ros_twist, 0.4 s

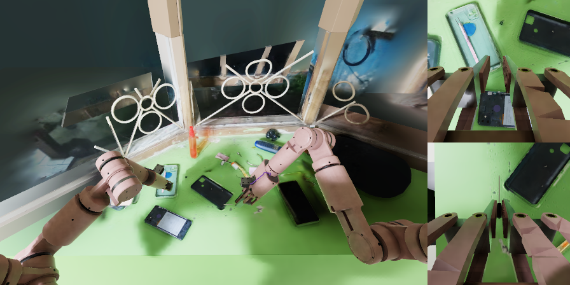R 458 -86 73, 1 42 -91, 100 -3 0, 7. L 520 177 81, 45 -17 -87, -35 -94 0, 18. Base. Camera 59 1 699, 75 0 -66, 0 -100 0

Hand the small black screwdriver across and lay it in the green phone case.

right_twist: {linear: {x: 0.064, y: 0.179, z: 0.043}, angular: {x: -0.01, y: 0.00, z: 0.15}}
right_gripper: {position: 0.000}
left_twist: {linear: {x: -0.035, y: -0.086, z: 0.061}, angular: {x: -0.02, y: -0.01, z: -1.09}}
left_gripper: {position: 0.023}
cmd_vel: {linear: {x: 0.000, y: 0.000}, angular: {z: 0.000}}
